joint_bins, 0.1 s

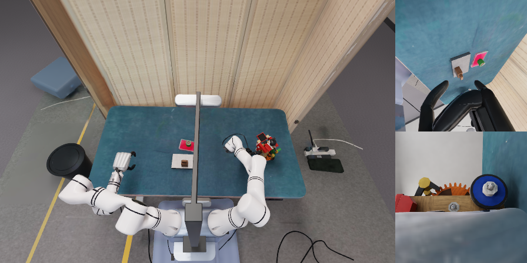R joints 62 -103 59 -40 40 75 105, 441 -429 93, -17 -99 -2, 2 2 -100, 47, tips -27 91 128, -43 128 148, -35 73 84, -48 74 69, -61 80 56. L joints -29 -61 18 -107 73 95 14, 349 352 213, 31 -64 -70, 90 -4 44, 44, tips 30 87 121, 52 127 139, 44 73 82, 57 75 69, 70 80 55. Camera -156 -2 1303, 54 -1 -84, -1 -100 1

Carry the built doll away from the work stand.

128 127 128 130 128 126 128 0 128 128 128 128 128 128 128 128 128 128 128 128 128 128 128 128 128 128 128 128 128 128 123 128 128 128 128 128 128 128 128 128 128 128 128 128 128 128
